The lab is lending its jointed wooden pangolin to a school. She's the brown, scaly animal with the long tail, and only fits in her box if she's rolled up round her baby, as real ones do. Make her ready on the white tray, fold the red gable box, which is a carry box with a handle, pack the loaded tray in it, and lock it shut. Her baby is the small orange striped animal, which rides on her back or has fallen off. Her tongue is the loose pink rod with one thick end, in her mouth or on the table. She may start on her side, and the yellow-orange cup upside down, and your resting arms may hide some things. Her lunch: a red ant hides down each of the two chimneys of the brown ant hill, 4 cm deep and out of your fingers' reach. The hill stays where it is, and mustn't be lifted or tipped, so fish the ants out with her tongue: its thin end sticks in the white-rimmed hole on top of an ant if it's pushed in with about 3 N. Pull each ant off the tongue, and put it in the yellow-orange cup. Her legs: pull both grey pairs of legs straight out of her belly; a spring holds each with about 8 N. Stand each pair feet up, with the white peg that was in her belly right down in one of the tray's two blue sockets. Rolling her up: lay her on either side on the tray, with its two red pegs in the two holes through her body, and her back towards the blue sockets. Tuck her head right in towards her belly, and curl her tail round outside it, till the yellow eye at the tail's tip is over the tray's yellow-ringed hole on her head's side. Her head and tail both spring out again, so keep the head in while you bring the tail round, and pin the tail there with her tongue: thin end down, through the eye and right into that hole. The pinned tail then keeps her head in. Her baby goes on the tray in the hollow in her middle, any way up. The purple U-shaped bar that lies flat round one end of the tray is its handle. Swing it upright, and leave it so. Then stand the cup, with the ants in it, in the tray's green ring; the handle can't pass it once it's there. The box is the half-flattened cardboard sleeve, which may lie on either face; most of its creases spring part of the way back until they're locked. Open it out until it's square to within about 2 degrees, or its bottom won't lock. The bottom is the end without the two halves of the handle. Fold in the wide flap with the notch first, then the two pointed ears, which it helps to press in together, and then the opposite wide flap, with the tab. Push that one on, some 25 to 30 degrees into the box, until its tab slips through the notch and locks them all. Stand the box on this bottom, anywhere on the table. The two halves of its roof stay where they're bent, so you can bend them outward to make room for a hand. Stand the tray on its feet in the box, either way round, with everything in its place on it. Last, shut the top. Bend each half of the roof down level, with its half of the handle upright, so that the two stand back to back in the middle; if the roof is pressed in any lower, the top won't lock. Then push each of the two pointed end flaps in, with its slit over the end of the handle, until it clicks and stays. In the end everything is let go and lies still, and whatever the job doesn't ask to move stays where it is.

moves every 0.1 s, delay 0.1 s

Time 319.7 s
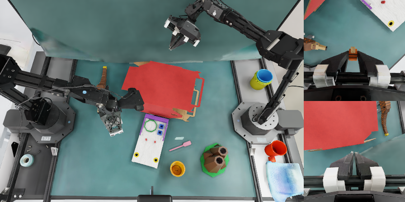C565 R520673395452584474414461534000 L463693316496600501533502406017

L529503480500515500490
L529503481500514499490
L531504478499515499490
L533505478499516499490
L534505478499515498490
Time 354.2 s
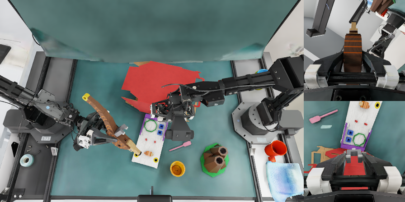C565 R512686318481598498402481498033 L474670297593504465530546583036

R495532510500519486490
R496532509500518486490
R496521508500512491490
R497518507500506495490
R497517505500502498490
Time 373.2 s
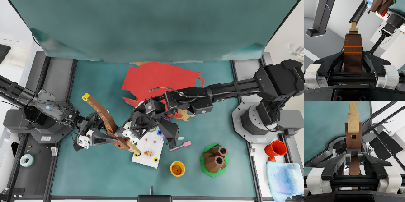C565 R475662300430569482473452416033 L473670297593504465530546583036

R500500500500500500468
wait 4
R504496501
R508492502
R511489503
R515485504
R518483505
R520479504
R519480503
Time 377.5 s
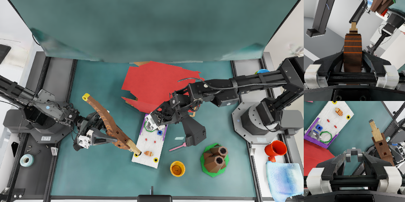C565 R502667307452587488427453451033 L473670297593504465530546584036

R517525512495518486490
R513528512496519485490
R511531511496519484490
R508534511497519484490
R505534510498518484490
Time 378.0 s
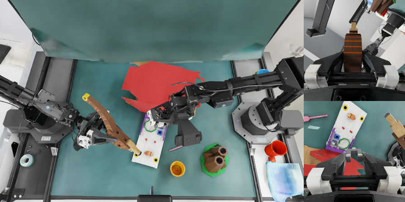C565 R508676310467594492409466477033 L473670297593504465530546584036

R502534510499519485490
R500532509499519485490
R498531509500519486490
R498530509500519486490
R498530509501519487490
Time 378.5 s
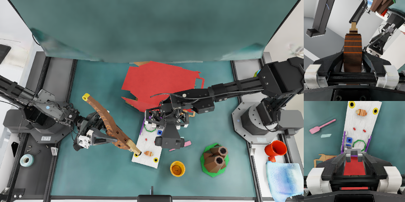C565 R509690313486599497401486506033 L473670297593504465530546584036

R498531509501519487490
R499528508501513491490
R499523507501507495490
R499515506501503498490
R501515506
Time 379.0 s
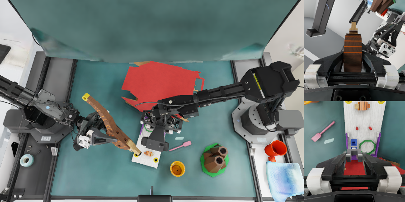C565 R508700314498600500403498525033 L473670297593504465530546584036

R503516505
R504518505
R504514505
R504513505
R504512505
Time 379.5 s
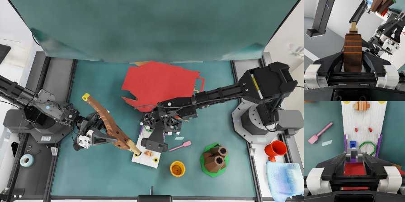C565 R508704314497600500403497525033 L473670297593504465530546584036

R504515505500501497490
R504515505500501497490
R505513505
R505510505
R504508504
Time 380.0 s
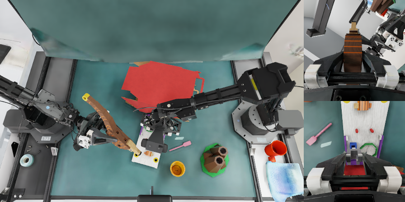C565 R508707314498600500403498525033 L473670297593504465530546584036

R504507505
R504506504
R504506504
R504506505
R504506504
R504506504
R504506505
R503504505
R503505504
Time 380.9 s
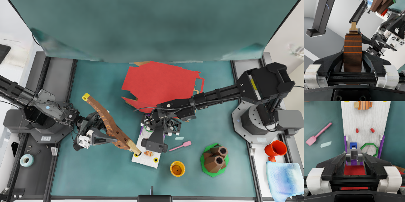C565 R508708315498600500403498526033 L473670297593504465530546584036

R503504503
R503504503
R502503502
R502502501
R502502501
R502502501
R501502502
R501502501
R501502501
R502502501
R502502501
hold
R501501501
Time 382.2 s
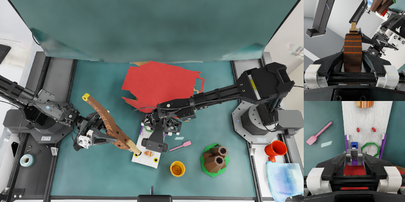C565 R509709315499600500403499526033 L473670297593504465530546583036

hold
R500502501
R500504501
R500505501
R500505501499501500490
R500505501
R500505501
R500504501
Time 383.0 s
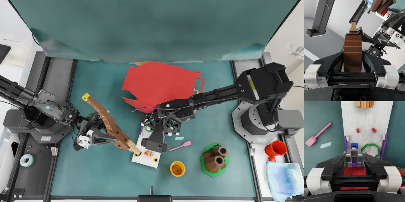C565 R508710315499600499404499527033 L473670297593504465530546583036

R501503501
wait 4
R500501501
R500503500
R500504500
R500505500
R500505500
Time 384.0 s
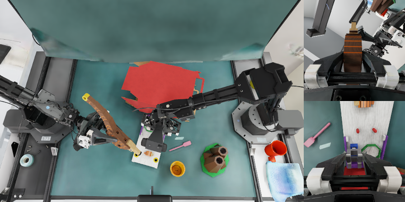C565 R508712315499600499404499527033 L473670297593504465530546583036

R500505500
R501506500
R501505500
R501505500
R500505500
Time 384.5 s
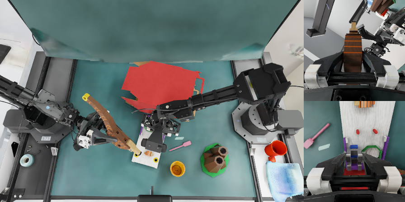C565 R508714315499600499404499527033 L473670297593504465530546583036

R501505500
R501503499
R500502500
R501503500
R501503500
R501503500
R501503500
R501503500
R500502499
R500502500
R500502500
R501503499
R501503500
R501503499
R501503500
R501504500
R501506500
R500508500
R500509500
R500508500
R500508500
R500509500
R500509500
R500505500500500500514
R500502500500500500506
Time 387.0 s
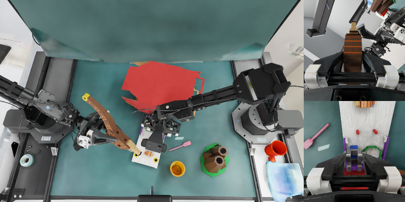C565 R508714315499600499404499527034 L473670297593504465530546583036

R500502500500500499514
R499498500500500500507
R499498500500500500505
R498498500
R498498500
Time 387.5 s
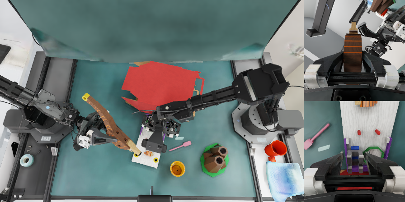C565 R509716315500600499404500527047 L473670297593504465530546583036

R498497499
R498497499
R498496499
R498486499
R498475500
R496466500
R495459499500500503500
R494455499500500504500
R495454499500500504500
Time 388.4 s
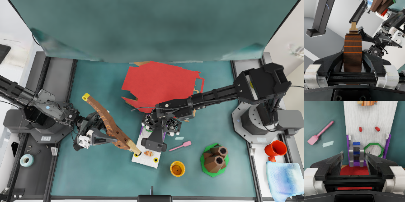C565 R510709316503600499404503527047 L473670297593504465530546583036

R495465498500500504500
R495476499500500504500
R501471498500492505500
R507460498501484506500
R511451499501479507500
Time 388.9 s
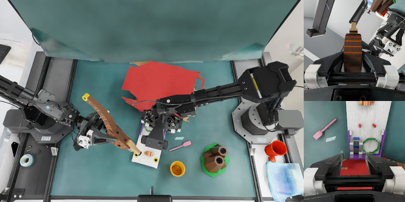C565 R510701316502600500403502523047 L473670297593504465530546583036

R514451498502477506500
R516453496502477506500 L506503503494498504490
R516455495503477505500 L511505506487496508490
R513456493503477506500 L516506509482495511490
R508457492503477506500 L518506511481494511490
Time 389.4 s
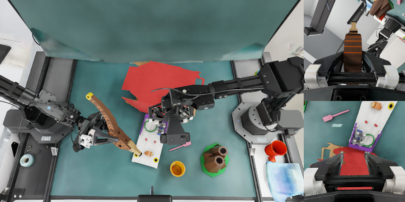C565 R515684316496600502401497490047 L475671298594507466525556579036

R501456490502477507500 L519506512481493510490
R495455489503477508500 L519504511481493509490
R488456487503477508500 L519505511481493509490
R484457485503477509500 L519504511481492509490
R481459484503478509505 L519505512481492509490
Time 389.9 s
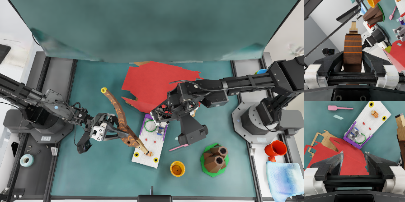C565 R514668313488599504410491456047 L482675302595513472507580560036

R479464483504478508505 L518504511480492509490
R478465483505478507505 L519505512480492508490
R478466483505478507500 L519504512480492508490
R486476487503486505500 L519504512480492507490
R494486491501493504500 L519503512480491507490
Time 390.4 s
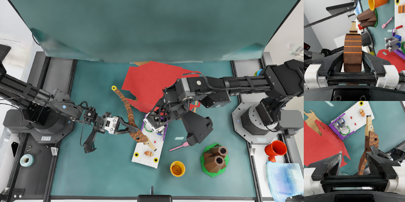C565 R506654308478597504430487430053 L488679306596519478489594533036

R498494495501498502500 L518504512480491507490
R499495495 L518503511480491507490
R495504495 L513501509487494504490
R491514495 L508498506494497501490
R488522497 L504496503
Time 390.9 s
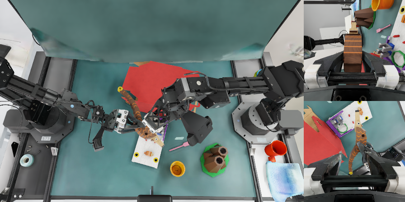C565 R504654307476597504432486428054 L494682309595524482477597506036

R488527498 L504495503
R489526499 L503495503
R491522499 L503495503
R492518500 L503495504
R495511501 L503495504
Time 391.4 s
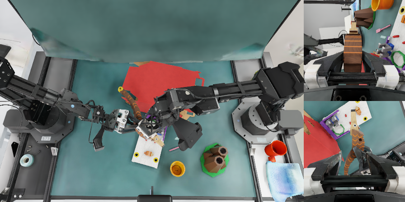C565 R499664306475597504433486427054 L494682309595524482476597506036

R496509501 L503495503
R497509500 L503495503
R496510500 L503495503
R496509501 L503495503
R496508501 L503495503
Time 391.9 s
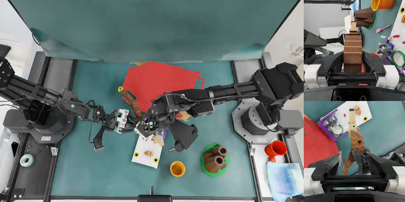C565 R498668306475597504433486427054 L494682309595524482476597506036

R497508501 L503495503
R497506501 L503495503
R499504500 L503495503
L503495503
L503495502
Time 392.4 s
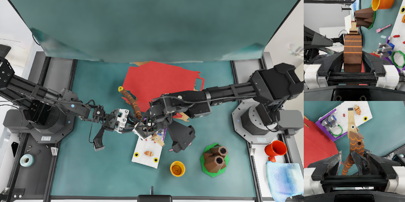C565 R496670306475597504433486427054 L494682309595524482477597506036

L503495502
L502496502
L502497502
L502497502
L502497502
L502497502
L502497502
L501497501
L501497502
L502498502
L502498502
L502498502
L501498501
L501498501
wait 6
R498505497498500500500
R496512495497501500500
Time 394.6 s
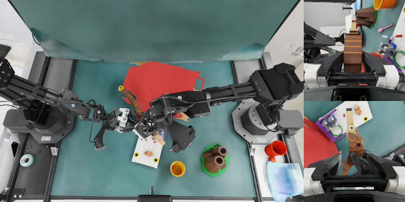C565 R496671306475597504433486427054 L495681310596523483477597505036

R496515495
R496515497
R496514499
R496513500
R497512500
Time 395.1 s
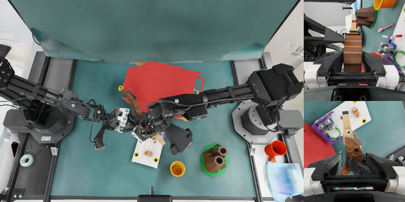C565 R495676305475597502433484427054 L495681310596523483477597505036

R497511500
R497509501
R497508501
R497509501
R497509501
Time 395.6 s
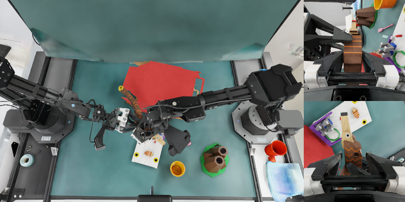C565 R494679305475597502434484427054 L495681310596523483477597505036

R498506502
R499503502
R499502502
R499502501
hold
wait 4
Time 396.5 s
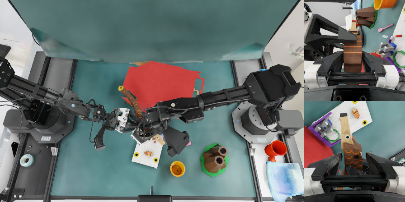C565 R494681305475597502433484427054 L495681310596523483477597505036

hold
hold
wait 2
R500499501500500500460
R500499501500500500460
R500499500500500500460
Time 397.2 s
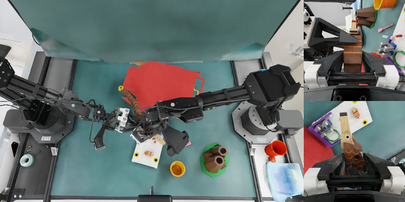C565 R494681305475597502433484428040 L495681310596523483477597505036

R499500500500500500463
R500499500500500500463
R500499500500500500463
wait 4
L500500501500500500514
L500500501500500500513
L500499501500499500511
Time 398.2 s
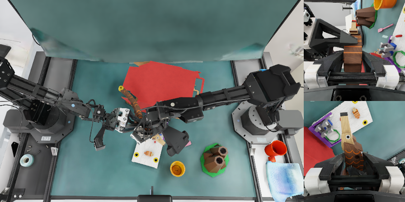C565 R494681305476597502433485428038 L495681310596523483477597505041

hold
hold
L499500498
R499498500 L499500497
R499498500 L499500498
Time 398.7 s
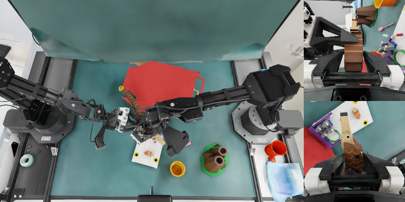C565 R494682305476597502433485428038 L495681311596523484477597505047

L499500498
L490498500
L480496501
L472496502
L469497503
L469498503
L468499503
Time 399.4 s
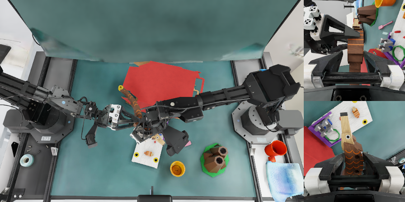C565 R493681305475597502433484428038 L487677312596522484478598504047

L469499503
L469502503
R501501499498508499490 L478505501
R501501499496515499490 L488508499
R500502499495520498490 L495510498
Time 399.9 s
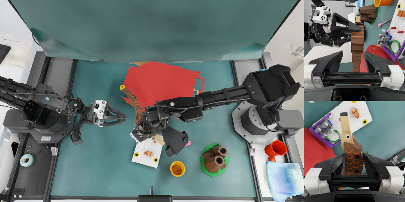C565 R494681305476597502428484432038 L477673314597521485480598504047

R499500498495521499490 L496509497
R500500499495521499490 L497509498
R499500499495521499490 L497509498
R499500499495521498490 L497509498
R499499499495521499490 L497510498
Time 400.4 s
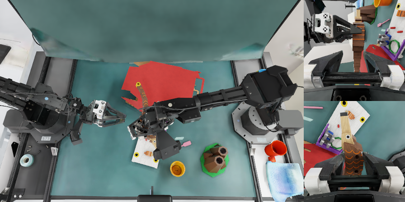C565 R494682305479598502410482461038 L477673314597521484480598505047

R500500499496519499490 L490507512498496506487
R499499500496518499490 L484505525495491509487
R499499499497514499490 L483504529495489509492
R499499500497515499490 L482505533493488510487
R499499500497516499490 L480505534491487511487
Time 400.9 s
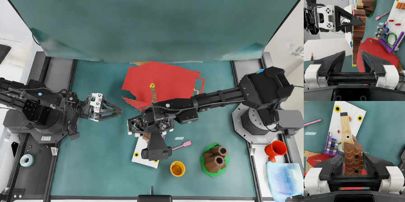C565 R494683305482598502402483489038 L473672321596526492474596498033

R499498500497514500490 L484505530492489510492
R499499500497514500490 L485502530490488509487
R499498500497517500490 L484500532488487510488
R499499501497513499490 L487500527490490508493
R498499500497515499490 L488501528489489508493
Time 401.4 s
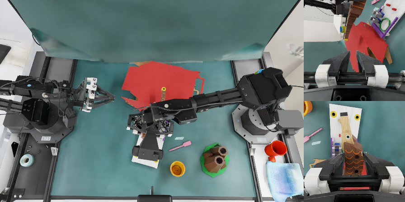C565 R495683305484599502402484514038 L465672335592538505463591480012

R499499501497518499490 L487504530485488509494
R499499501497521499490 L486508534483487510492
R499499501496522499490 L487511535481487511500
R499499501496522499490 L490514532479488510500
R499499501497522499490 L491516529478490510500
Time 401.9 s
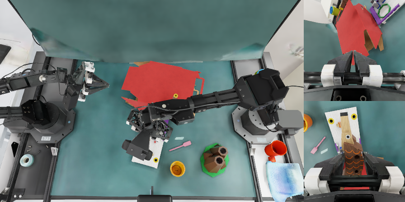C565 R495683306487599502411488543038 L458673349585552513459579455000

R499499501497522499490 L493517527478491508500
R498498501497522499490 L493518526477492506500
R498498501497522499490 L494518525476493504500
R498498501497521499490 L494518524475493503500
R499499501498521499490 L495516523475493500500
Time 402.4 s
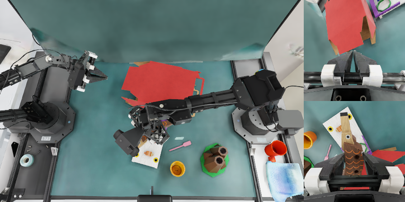C565 R496684306490600502431492572038 L454680362578563506460556427000

R499499502498522499490 L495516522475494498500
R499498501498522499490 L495515521475495496500
R499498501498522499490 L495513521476495495500
R498498501498522499490 L496513519476495493500
R499498501498522499490 L497512518476496491500
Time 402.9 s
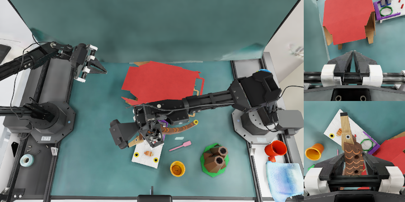C565 R496685306494600502459496591038 L452686372580560492470529409000

R499498501498522499490 L498512515476497490500
R498497501499522499490 L499512512477498489500
R498498501499520499490 L503523508483499492500
R499498502499518499490 L506532505489500494500
R498498502499515499490 L508533502494500496500
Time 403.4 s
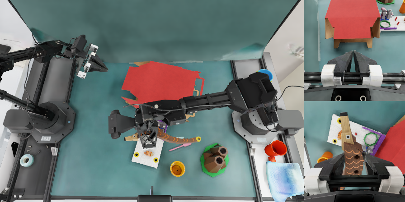C565 R497685305497600502492498600038 L451693378586546481476505403000

R498497502499513500490 L509536496495500498500
R499498502500513500490 L511539491496500499500
R499497501500514500490 L513542487496501499500
R499497501500510500490 L509532487496501499500
R499505501500510500490 L504518488496501499500
